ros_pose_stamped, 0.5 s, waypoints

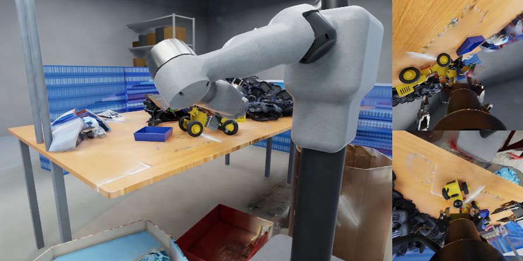R 463 -136 169, 46 18 -87, -36 93 1, 63. L 485 93 150, 93 -35 -15, 38 80 46, 49. Camera -249 853 295, 67 -71 -23, -73 -68 0
right_pose: {position: {x: 0.4628, y: -0.1357, z: 0.1691}, orientation: {x: -0.177, y: 0.950, z: 0.050, w: 0.252}}
right_gripper: {position: 0.0634}
left_pose: {position: {x: 0.4845, y: 0.0926, z: 0.1499}, orientation: {x: 0.310, y: 0.690, z: 0.039, w: 0.653}}
left_gripper: {position: 0.0488}

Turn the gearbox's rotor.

right_pose: {position: {x: 0.4628, y: -0.1357, z: 0.1689}, orientation: {x: -0.177, y: 0.950, z: 0.050, w: 0.252}}
right_gripper: {position: 0.0643}
left_pose: {position: {x: 0.5128, y: 0.0842, z: 0.1384}, orientation: {x: 0.306, y: 0.692, z: 0.037, w: 0.653}}
left_gripper: {position: 0.0498}
